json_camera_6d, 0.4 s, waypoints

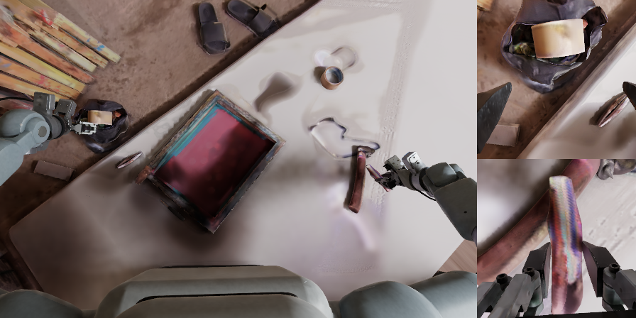R 536 72 1143, -15 5 99, 83 -54 15, 30. L -518 -113 1007, -3 -14 99, 99 14 5, 95. Camera 1181, 8 -24 -97
{"right": {"position": [0.536, 0.072, 1.143], "rotation": [-0.545, -0.838, -0.037, 0.825, -0.543, 0.153], "gripper": 0.030}, "left": {"position": [-0.518, -0.113, 1.007], "rotation": [0.147, -0.980, -0.131, 0.989, 0.142, 0.047], "gripper": 0.095}}

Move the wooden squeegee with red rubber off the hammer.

{"right": {"position": [0.590, 0.106, 1.155], "rotation": [-0.192, -0.980, -0.060, 0.976, -0.197, 0.095], "gripper": 0.000}, "left": {"position": [-0.517, -0.113, 1.008], "rotation": [0.147, -0.980, -0.131, 0.989, 0.142, 0.047], "gripper": 0.096}}
